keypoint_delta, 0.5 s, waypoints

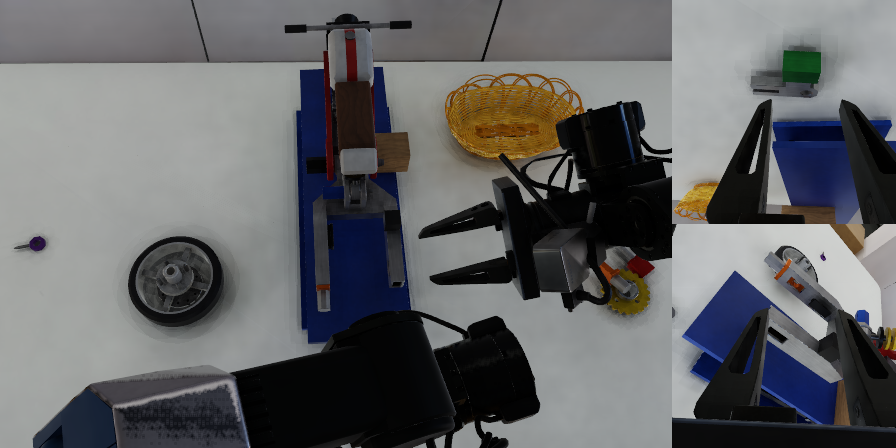R 97 523 230, -96 22 -15, -25 -63 73, 43. L 52 615 113, 5 98 20, -100 5 5, 43. Camera 684, 0 89 45, 100 0 0

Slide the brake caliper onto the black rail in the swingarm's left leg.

R500500500501503497499498503 L506518491490497509499501507
